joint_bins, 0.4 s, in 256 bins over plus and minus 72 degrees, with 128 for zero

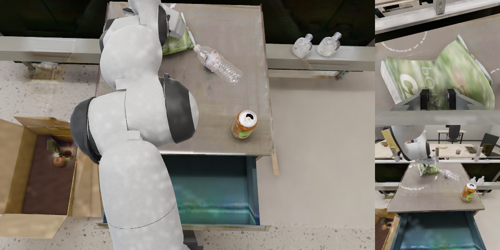R joints 13 57 -9 -76 1 147 70, 778 77 65, 25 -7 -97, -29 -96 0, 27. Camera 146 -36 901, 31 0 -95, 1 -100 0

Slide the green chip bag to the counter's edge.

124 120 136 114 127 134 106 95
